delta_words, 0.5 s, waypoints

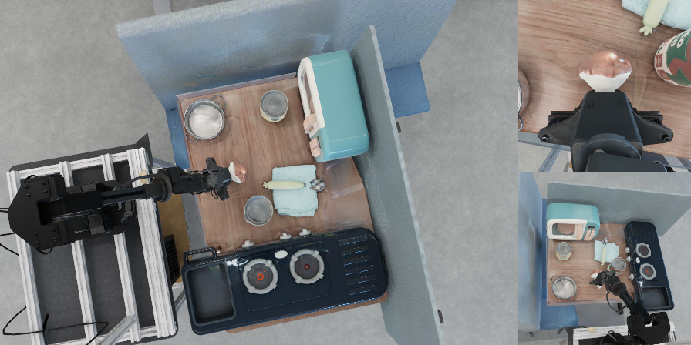R -84 922 33, 25 96 10, 37 0 -93, 12. Camera 964, 0 100 5, 100 0 0

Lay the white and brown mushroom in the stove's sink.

R left 5 up 4 near 4 cw 12 tipleft 1 close 7
